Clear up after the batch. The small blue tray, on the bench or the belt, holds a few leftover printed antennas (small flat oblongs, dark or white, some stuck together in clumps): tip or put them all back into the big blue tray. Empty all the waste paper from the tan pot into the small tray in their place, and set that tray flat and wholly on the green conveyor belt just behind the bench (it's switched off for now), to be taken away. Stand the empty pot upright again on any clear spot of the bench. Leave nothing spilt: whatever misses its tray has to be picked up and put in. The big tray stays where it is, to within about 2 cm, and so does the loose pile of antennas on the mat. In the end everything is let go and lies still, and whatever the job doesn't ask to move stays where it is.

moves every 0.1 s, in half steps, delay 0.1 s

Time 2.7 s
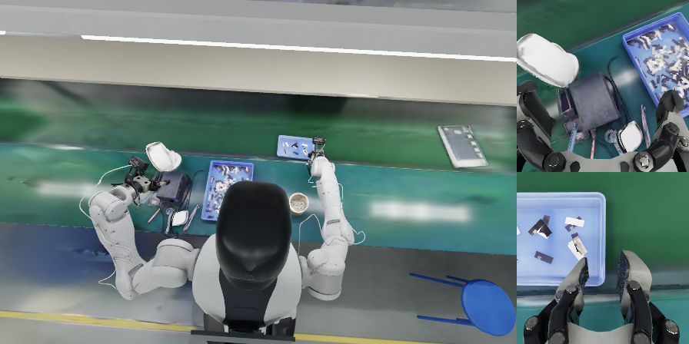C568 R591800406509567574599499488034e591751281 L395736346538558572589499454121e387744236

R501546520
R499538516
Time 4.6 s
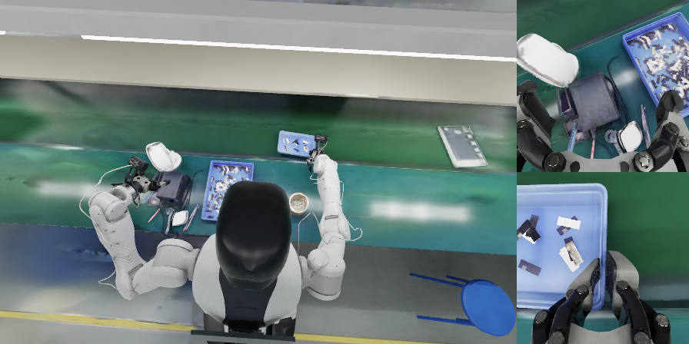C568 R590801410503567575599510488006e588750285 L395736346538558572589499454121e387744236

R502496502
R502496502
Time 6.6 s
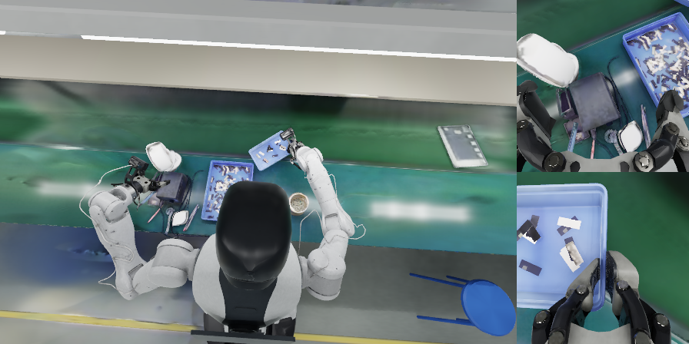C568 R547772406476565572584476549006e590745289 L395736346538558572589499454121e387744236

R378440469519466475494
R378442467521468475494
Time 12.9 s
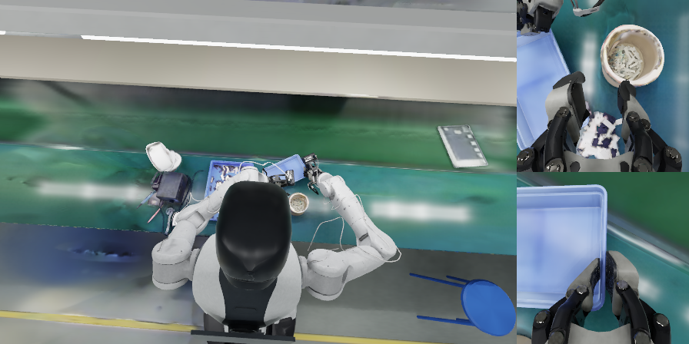C568 R572795379467566567590502543006e619730265 L546771336574567501502500400035e434751295

R506508502 L556512499498510502500
R500500500 L526508500
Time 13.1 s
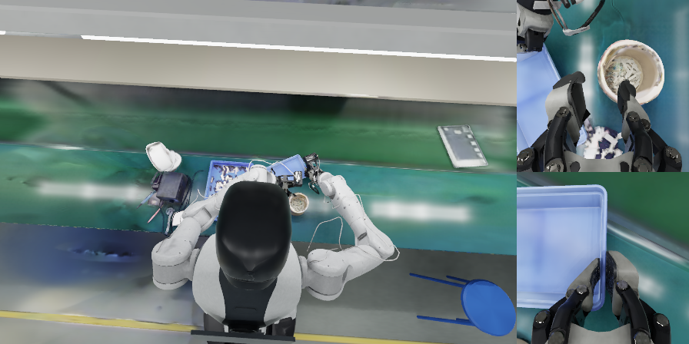C568 R573797380467567566591504542006e618731266 L553773336573568497497499400035e440748298

L510502499
hold
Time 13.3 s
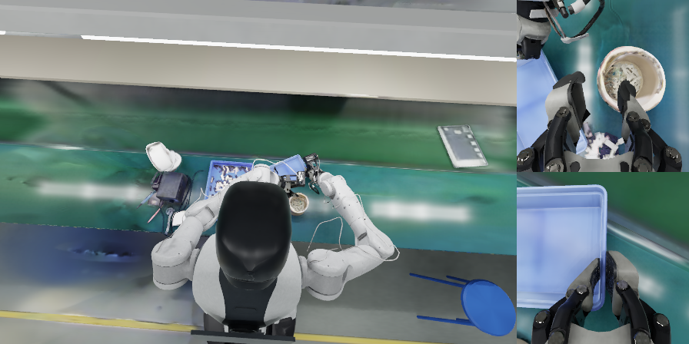C568 R573797379467567566591504542006e618731266 L555773336573568496496499400035e442748299

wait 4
L506516502
L510530501
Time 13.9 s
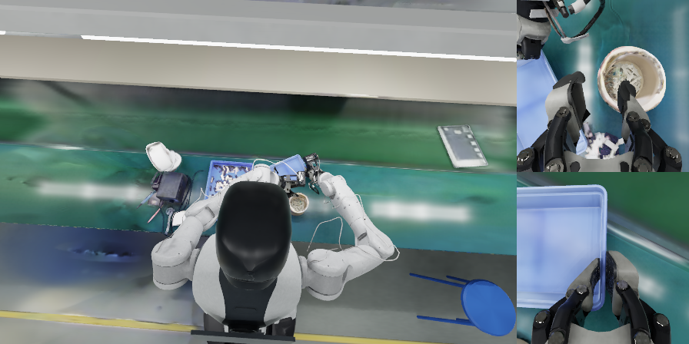C568 R573797380466567567591504542006e618731266 L556774336573568496496499400035e443748299

L514546499
L518554497
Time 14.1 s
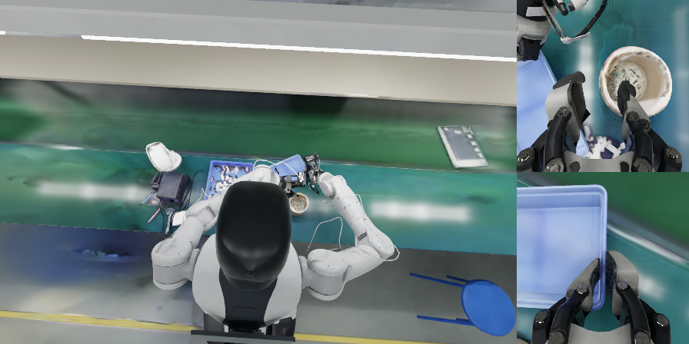C568 R573797380466567567591504542006e618731266 L557777336573568497496500400035e443748298

L518550495
L516542495
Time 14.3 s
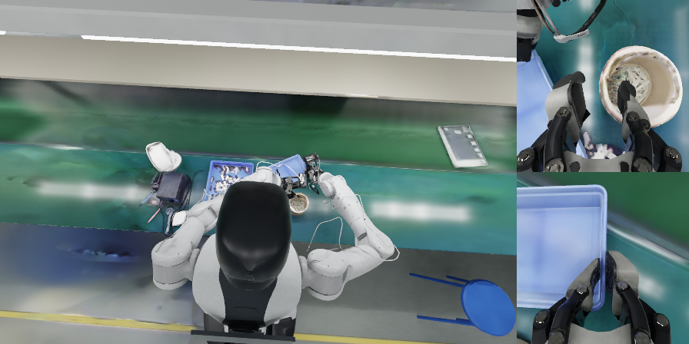C568 R573797380466567567591504542006e618731266 L559782336573568497496500400035e445748298

L510528497500500500491
L506520498500500500491
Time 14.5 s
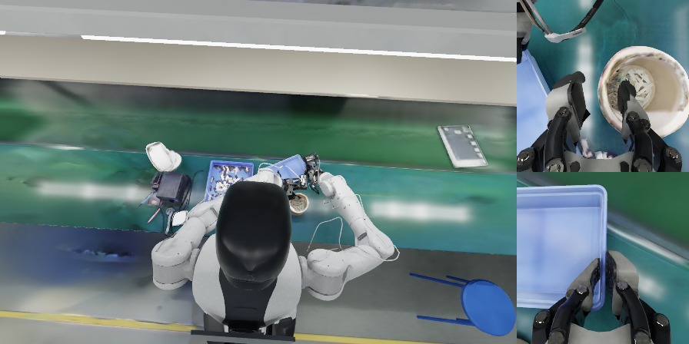C568 R573797380466567567591504542006e618731266 L560785336573568497496500400034e446748297

L504510498500500500468
L502506496500500500473
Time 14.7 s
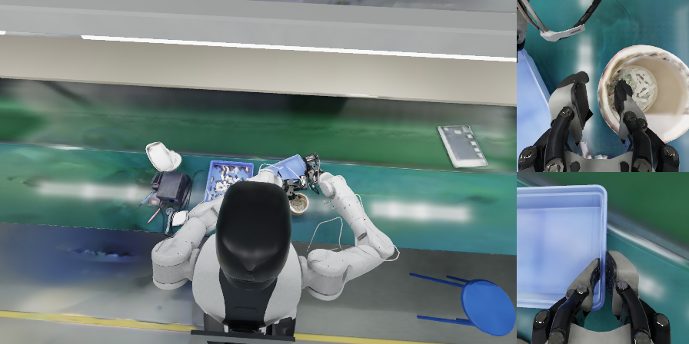C568 R573797380466567567591504542006e618731266 L561787336573568497496500400022e447749297

L500502498500500500485
L498502498500500500490
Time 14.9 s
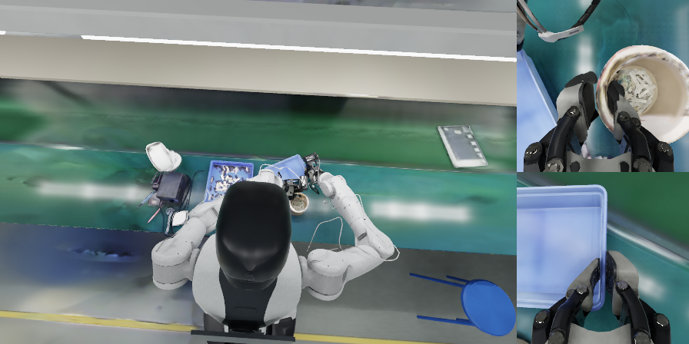C568 R573797380466567567591504542006e618731266 L561787336573568497496500400011e447749297

L498502498500500500490
L498502498498500500490
L500494498
L500484500
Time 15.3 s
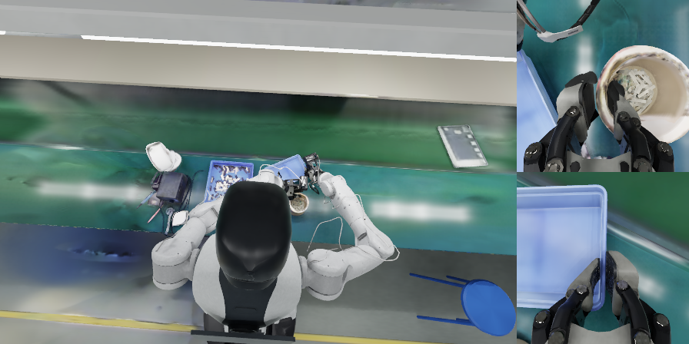C568 R573797380466567567591504542006e618731266 L561787336573568497496500400011e447749297

L500468502
L502452502
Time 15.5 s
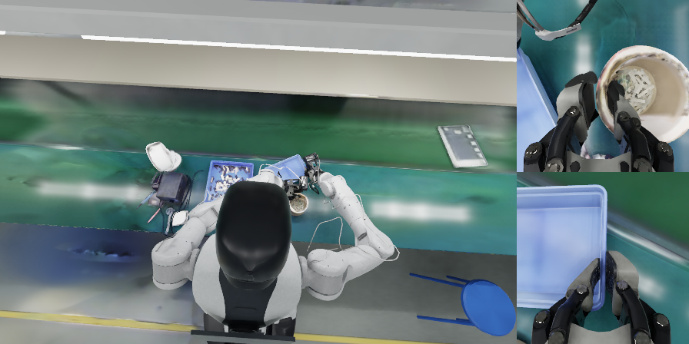C568 R573797380466567567591504542006e618731266 L561786335573569496496499400011e447748297

L502450502
L502456504
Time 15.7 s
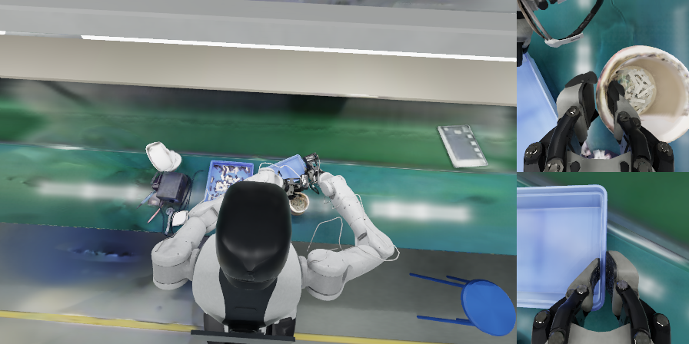C568 R573797380466567567591504542006e618731266 L561782335573569496496499400011e447748298

L502474504
L502486504
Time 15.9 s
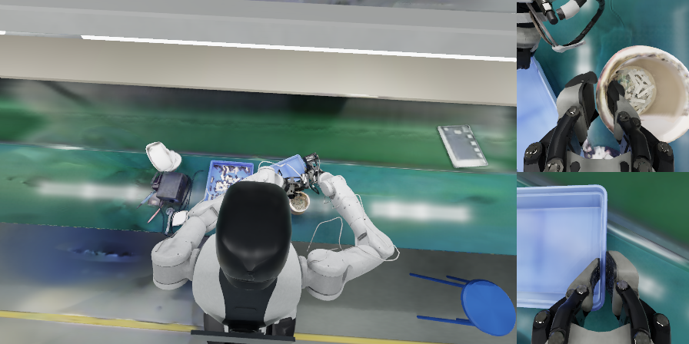C568 R573797380466567567591504542006e618731266 L561778335573569496496499400011e447747298

L502492500
L502494500
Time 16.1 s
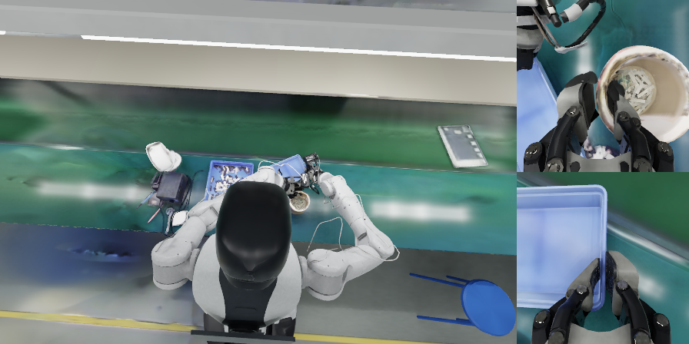C568 R573797380466567567591504542006e618731266 L561778336573568496496499400011e447747298

L502494502
L502496502
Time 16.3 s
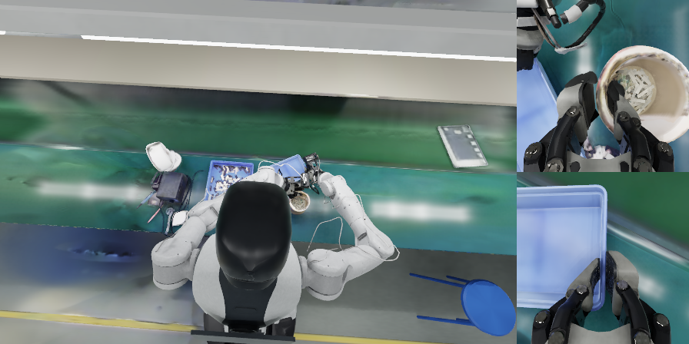C568 R573797380466567567591504542006e618731266 L561778336573568496496499400011e447747298

L502496500
hold
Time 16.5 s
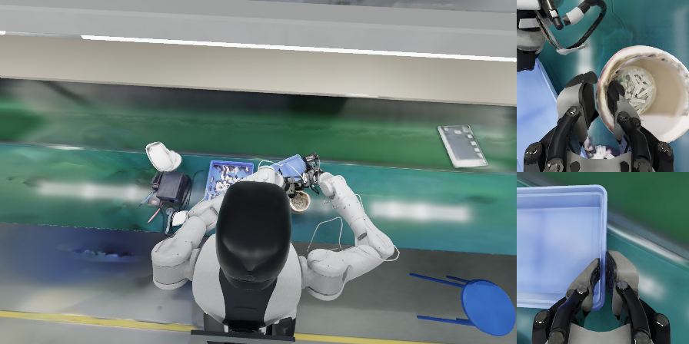C568 R573797380466567567591504542006e618731266 L561777336573568496496499400011e447747298

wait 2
L497488516
L492476535502500500490
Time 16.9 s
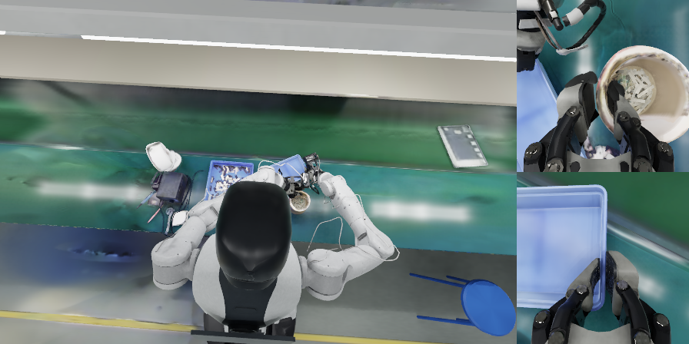C568 R573797380466567567591504542006e618731266 L561777336573568496496499400011e447747299

L484460567508500502490
L477448588510498501490
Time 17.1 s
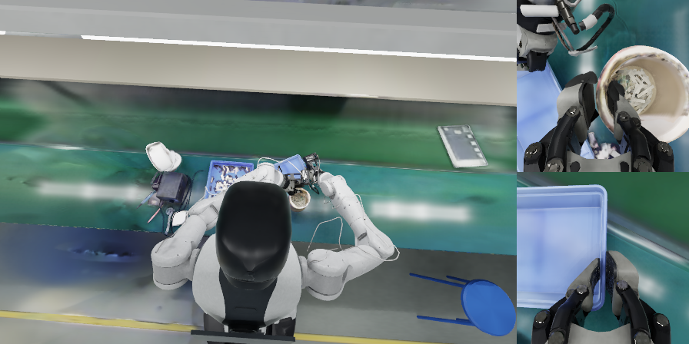C568 R573797380466567567591504542006e618731266 L560774340573568497495500400011e447745301

L473448612520498503490
L470458626528498506490
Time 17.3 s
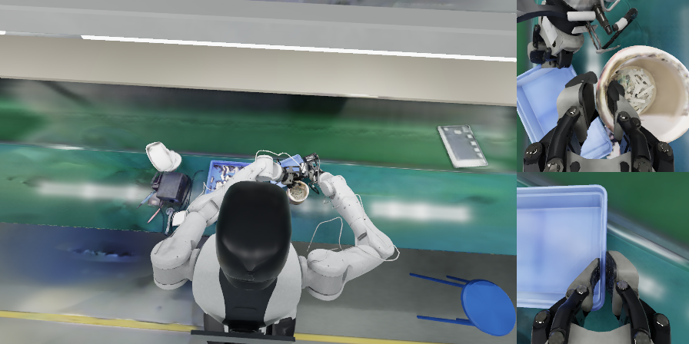C568 R573797380466567567591504542006e618731266 L558769349573568500495505400011e448741305

L468464626539496510490
L467464620547496511490
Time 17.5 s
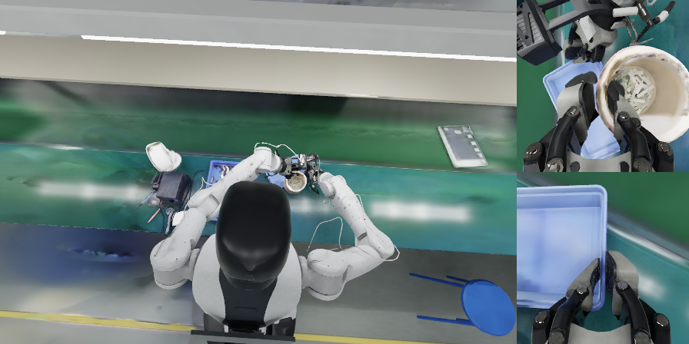C568 R573797380466567567591504542006e618731266 L555764362571569509496517401011e448736309

L472472602553500513490
L472478592555500515490
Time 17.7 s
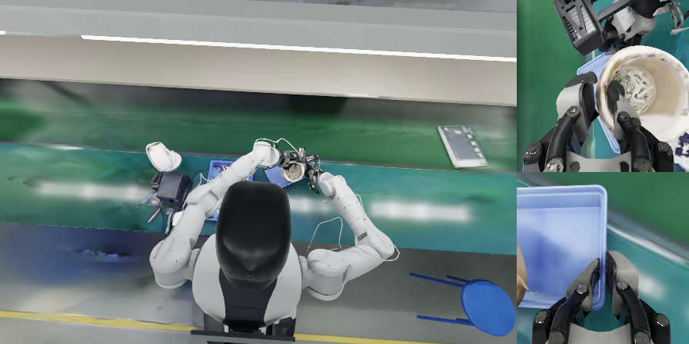C568 R573797380466567567591504542006e618731266 L553761373569569522496534406011e447732312

L477484576557498515490
L480484565559498514490
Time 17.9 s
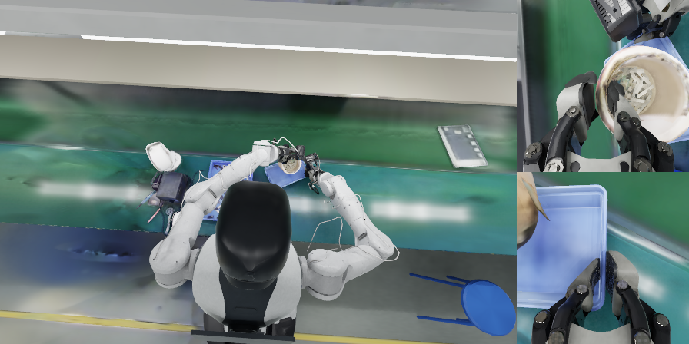C568 R573797380466567567591504542006e618731266 L550759382565567536494552415011e445729313

L485500547557502515490
L486512539557502515490
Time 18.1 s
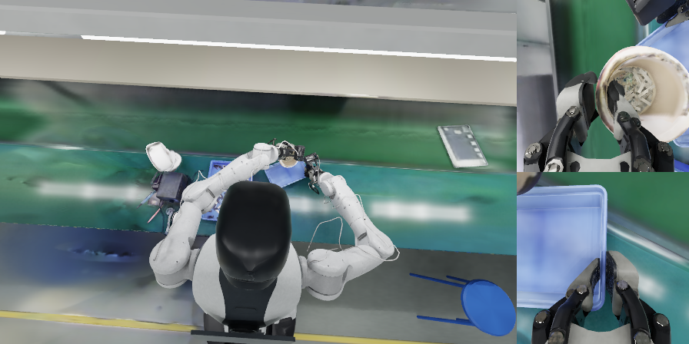C568 R573797380466567567591504542006e618731266 L548757389562560550492569428011e443729314

L493526510559500516490
L499534482557498517490
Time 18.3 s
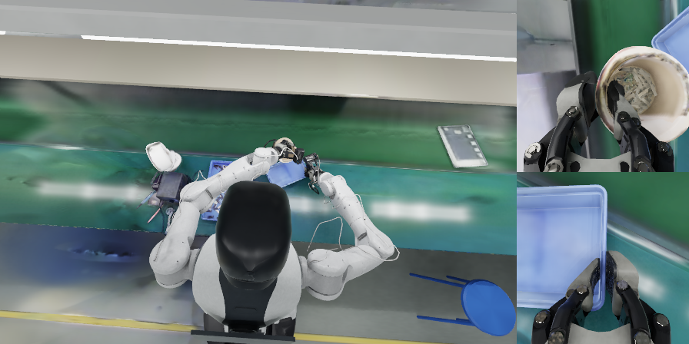C568 R573797380466567567591504542006e618731266 L547757393559550563489582445011e440729314

L507546457555498517490
L509548451557498517490
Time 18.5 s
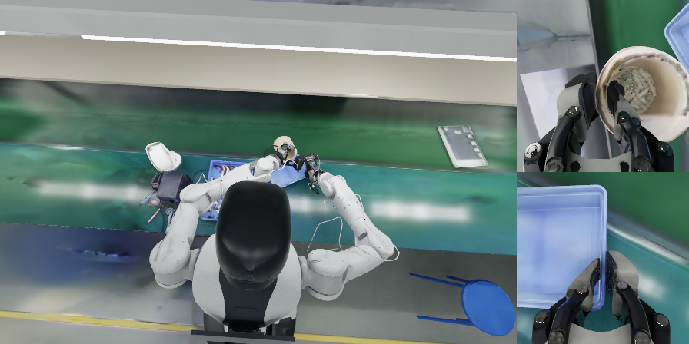C568 R573797380466567567591504542006e618731266 L547760391556539574484592463011e439732312

L511550447553500517490
L513548447551500517490
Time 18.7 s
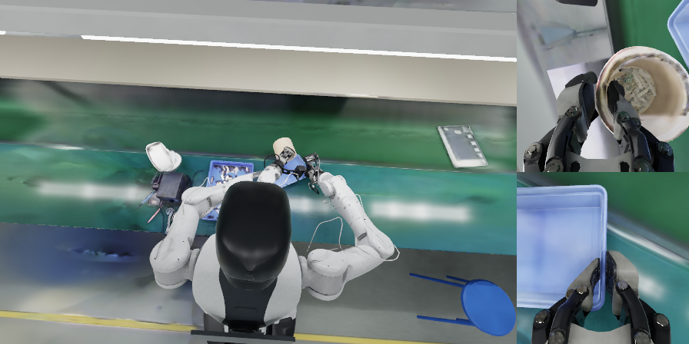C568 R573797380466567567591504542006e618731266 L548763387553525581480597483011e440735310

L507538457547498515490
L508532461541498514490
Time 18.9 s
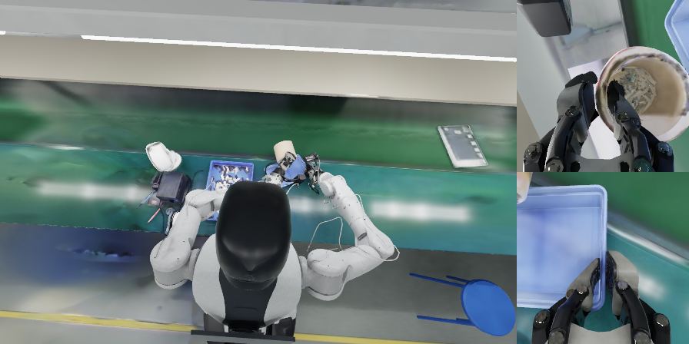C568 R573797380466567567591504542006e618731266 L549766382552512585475597501011e442738308

L506524470535498512490
L506522474531498510490
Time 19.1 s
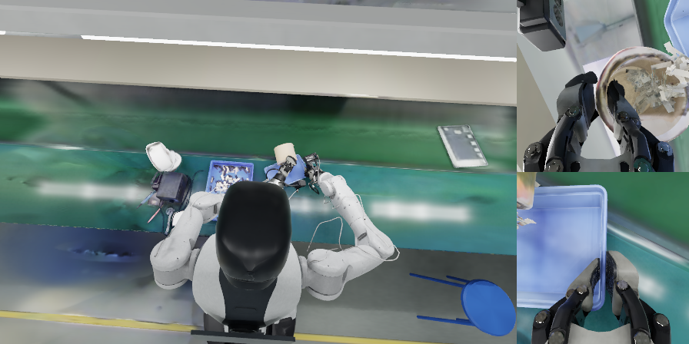C568 R573797380466567567591504542006e618731266 L550768379551502586471595515011e445740306

L505518476529498510490
L505518476529498510490
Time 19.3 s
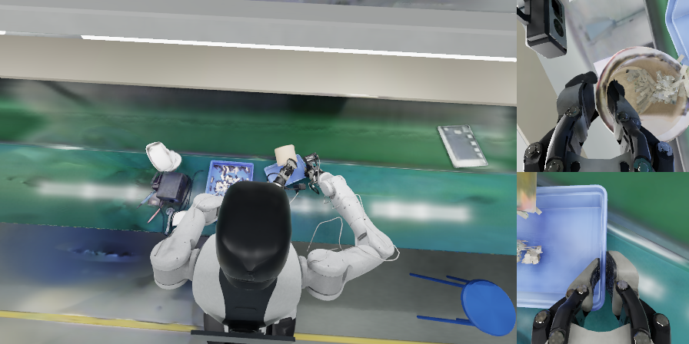C568 R573797380466567567591504542006e618731266 L551770376550494586468591525011e448741304

L505516476531498510490
L505514478531498510490
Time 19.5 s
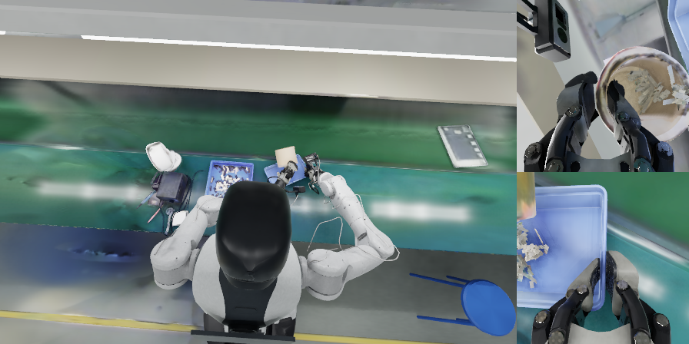C568 R573797380466567567591504542006e618731266 L552771373550484585464586537011e452742302

L505506478529498510490
L505498480529498510490
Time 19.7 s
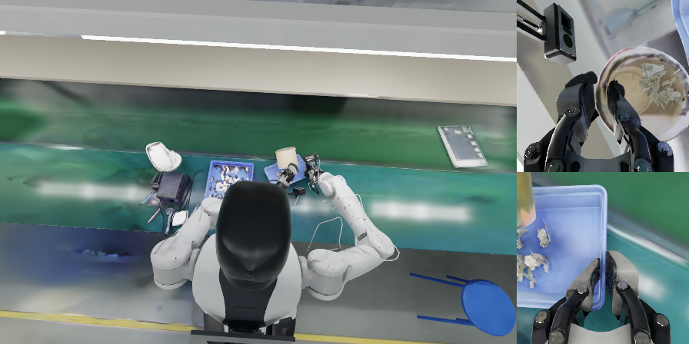C568 R573797380466567567591504542006e618731266 L552771372550479584462582543011e455743301

L503482484522500507490
L501470488516500505490
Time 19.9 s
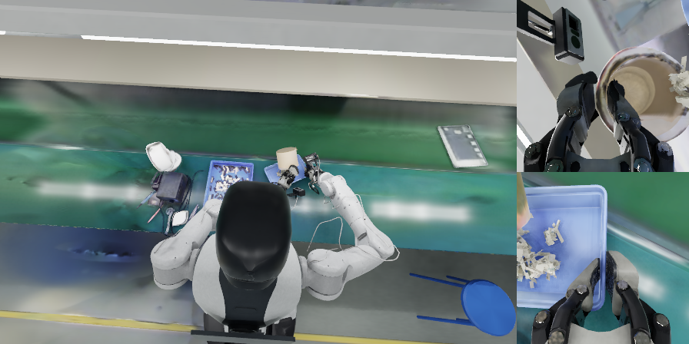C568 R573797380466567567591504542006e618731266 L553770370551473582460576551011e457743300

L500476494508500504490
L498492498
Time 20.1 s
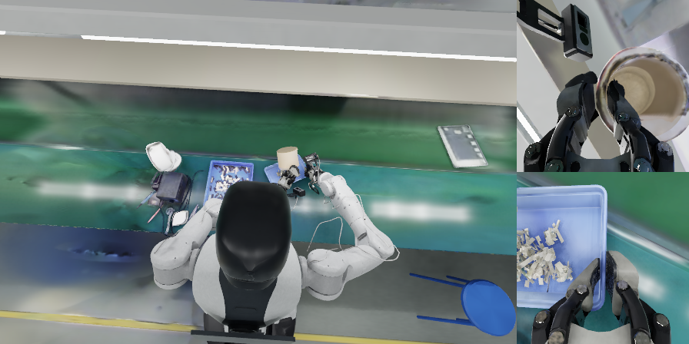C568 R573797380466567567591504542006e618731266 L553767369551470580459573554011e457742300

hold
hold
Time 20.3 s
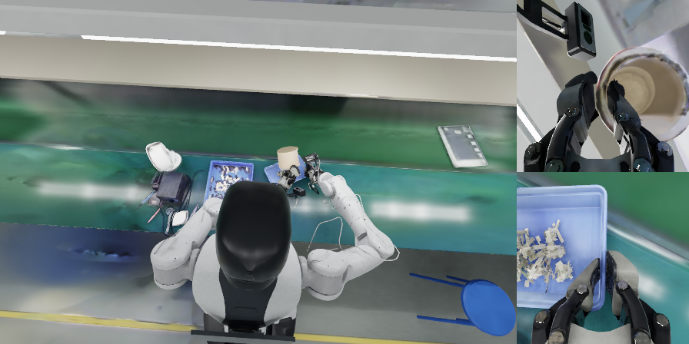C568 R573797380466567567591504542006e618731266 L553767369551469580459573554011e457742301

hold
hold
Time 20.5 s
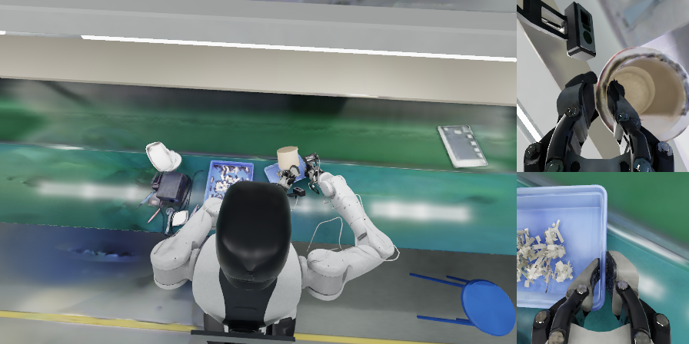C568 R573797380466567567591504542006e618731266 L553767369551469580459573554011e456742301

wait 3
L496486494494500498490
L493472486488500497490
L488466473472502494490
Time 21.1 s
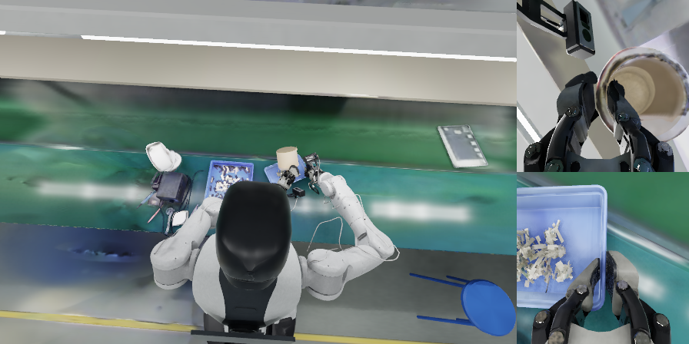C568 R573797380466567567591504542006e618731266 L552766368551472581458574552011e454742302

L484472461459504492490
L479474451449506489490
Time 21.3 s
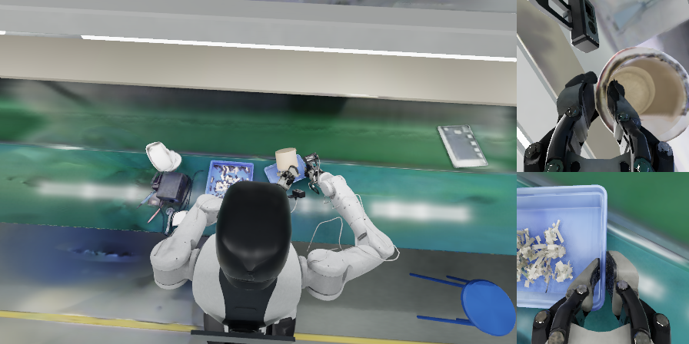C568 R573797380466567567591504542006e618731266 L551764365551481584459581543011e447741305

L479476449443504487490
R512488507500504500495 L483476449443504485490
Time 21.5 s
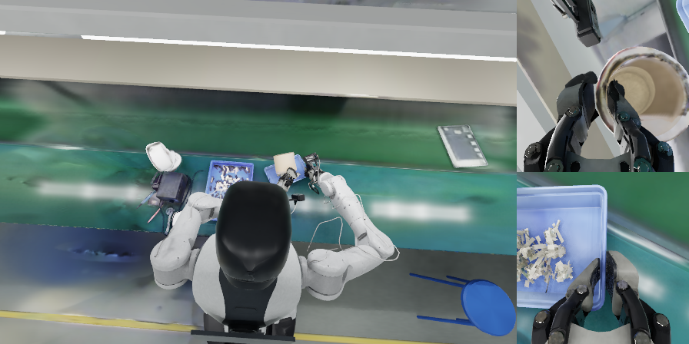C568 R573797380466567567591504542006e618731266 L548762360551496586462588527011e440740306

R525478513500508500495 L487478449443504485490
R550478533502516500495 L487484453441504488490
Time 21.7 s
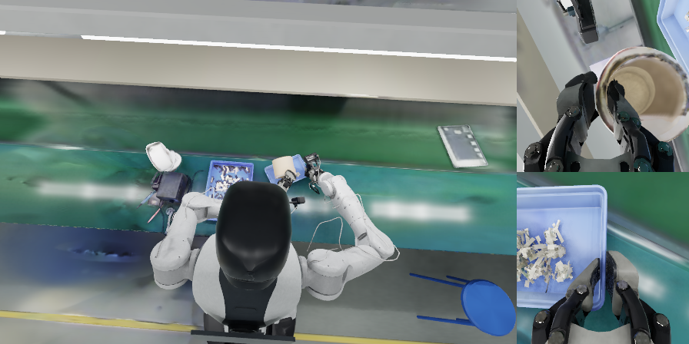C568 R574796380467567567591505540006e618731266 L546761355552512585466594508011e435740306

R567486548502524500495 L489484457443504487490
R572496566502530500495 L494486460443502485490
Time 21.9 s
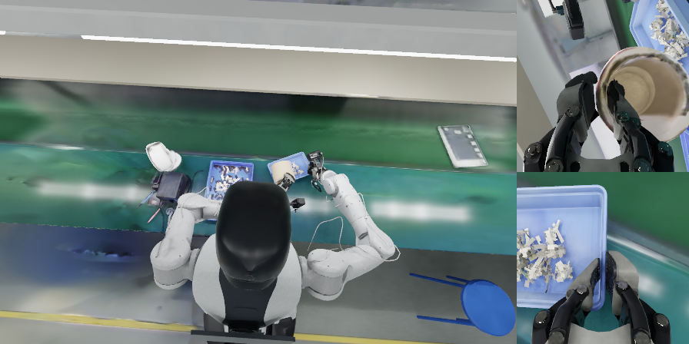C568 R580794383472566569594505534006e618731267 L545760350554528580469594488011e432741305

R563500578502532502495 L496490462443502485490
R543504590502532502495 L500494466443502487490
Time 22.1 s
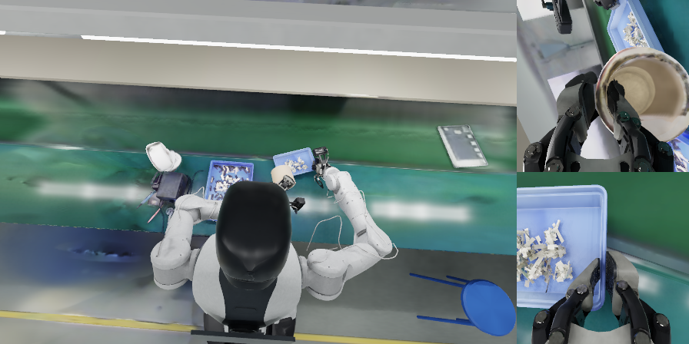C568 R587794390479566572597504524006e616732270 L544760346556542572473591469011e430743304

R530504596504532502495 L500498468443502487490e508526473
R506516600504530502495e419534579 L506508470443502487490e514528471
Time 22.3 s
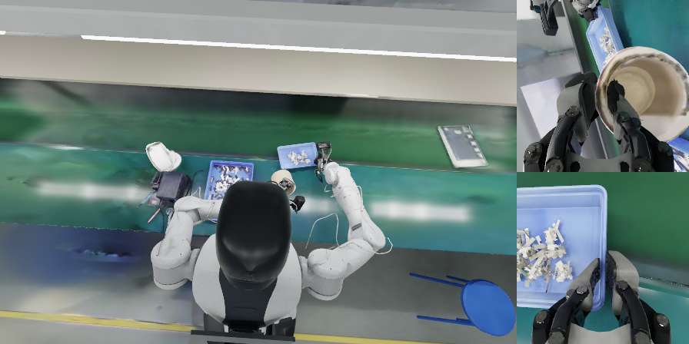C568 R592795399488565575599505512006e611735276 L544760342558554561475583451011e430744302

R494528599502530502495e403528586 L510522467441500488490
R483544575500522504495 L514534471441500490490
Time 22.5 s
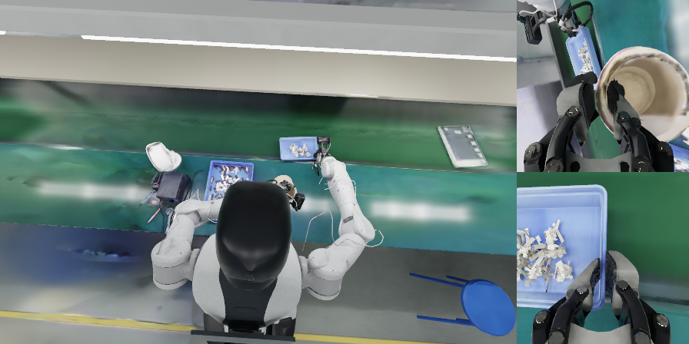C568 R593797409496564576600504502006e603738284 L545761338561563548477572435011e431747299

R485548555502514502495 L516540473441500490490
R494542528500508500495 L520546473441500490490
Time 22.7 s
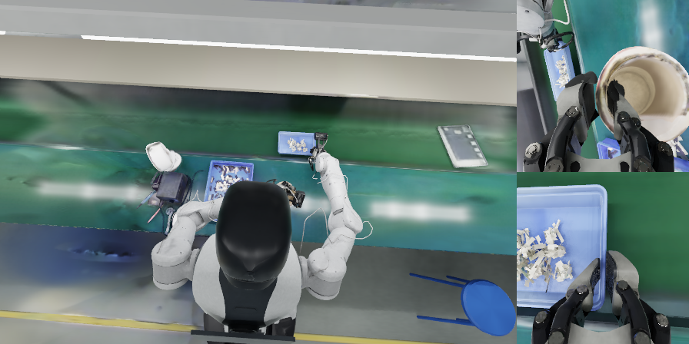C568 R592802416500564577600506495006e594739291 L547765334564569534479558421011e433749298

R493532512 L524548470441502490490
R498518508 L528552468443502489490
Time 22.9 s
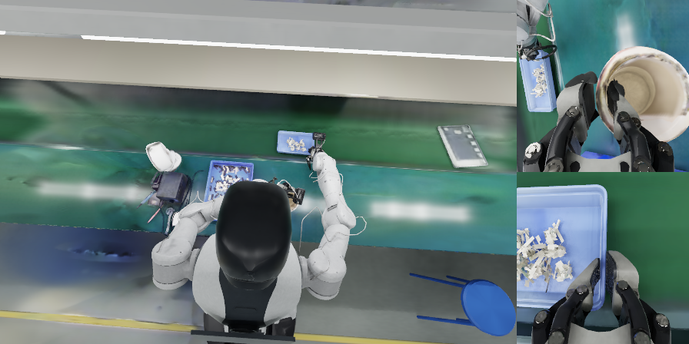C568 R591806418502564577600506492006e589739294 L549769331567572518480541411011e435750296

R498514506 L530554470443500489490
R498506504 L528556472451500493490
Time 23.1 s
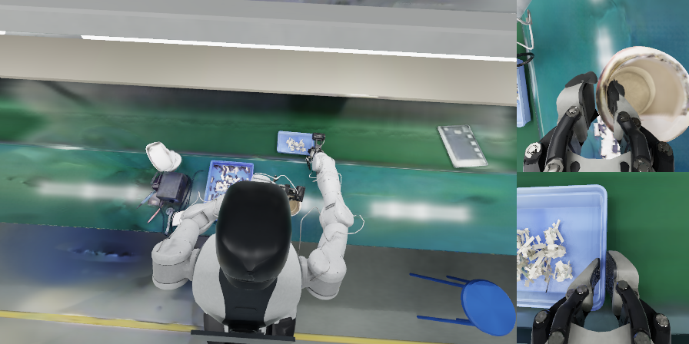C568 R591808418502564577600506492006e587739296 L552774328569572503480523405011e438751295

L525554478460500494490
L515544485476500495490
